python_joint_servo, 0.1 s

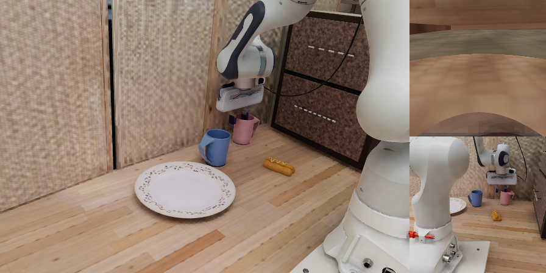R joints -11 33 -7 -112 3 144 25, 583 -201 98, -3 -4 -100, 0 -100 4, 45. Camera -153 626 505, 68 -62 -41, -64 -76 9
arm.servo_j([-0.198, 0.570, -0.129, -1.955, 0.061, 2.521, 0.434])
arm.gripper.move(0.045)

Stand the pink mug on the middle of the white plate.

arm.servo_j([-0.197, 0.588, -0.129, -1.959, 0.058, 2.566, 0.433])
arm.gripper.move(0.044)
